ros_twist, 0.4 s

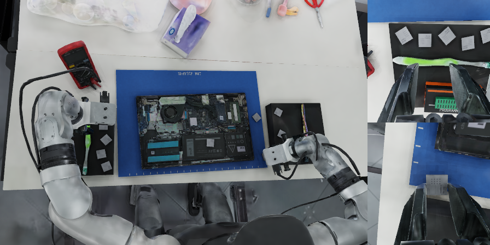R 217 -229 40, -6 24 -97, 97 24 -1, 22. L 295 289 125, -2 -25 -97, -100 0 2, 34. Camera 150 200 858, 20 -20 -96, -3 -98 19

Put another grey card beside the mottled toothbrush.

right_twist: {linear: {x: -0.006, y: -0.026, z: 0.058}, angular: {x: 0.00, y: 0.00, z: -0.64}}
right_gripper: {position: 0.000}
left_twist: {linear: {x: 0.000, y: 0.000, z: 0.000}, angular: {x: 0.00, y: 0.00, z: 0.00}}
left_gripper: {position: 0.035}
